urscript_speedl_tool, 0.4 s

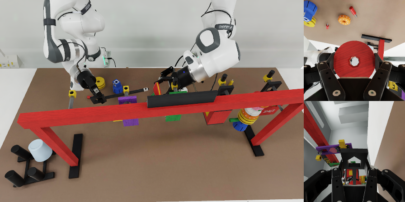R -207 652 483, 62 -4 -78, 12 99 4, 46. L 36 629 508, -81 59 -7, 20 15 -97, 70. Camera 876, 1 81 58, 100 -2 0

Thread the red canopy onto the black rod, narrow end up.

speedl(in_tool([-0.002, 0.000, 0.001, 0.00, 0.00, 0.00]), a=5) # right
rq_move(236) # right
speedl(in_tool([-0.016, 0.006, 0.031, -0.15, 0.04, 0.33]), a=5) # left
rq_move(169) # left
